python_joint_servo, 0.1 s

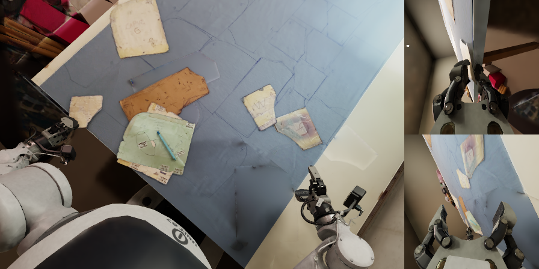R joints -80 -73 100 -108 -19 41 68, 458 -211 132, 59 56 -59, -42 -41 -81, 110. L joints 140 -63 -118 -65 129 39 49, 84 575 9, 93 -2 -37, -37 1 -93, 10. Camera 216 22 882, 18 15 -97, 64 -77 0
right.servo_j([-1.403, -1.274, 1.744, -1.892, -0.335, 0.723, 1.180])
right.gripper.move(0.110)
left.servo_j([2.440, -1.104, -2.065, -1.142, 2.249, 0.672, 0.858])
left.gripper.move(0.010)

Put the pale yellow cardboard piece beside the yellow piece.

left.servo_j([2.493, -1.106, -2.085, -1.211, 2.253, 0.643, 0.827])
left.gripper.move(0.000)
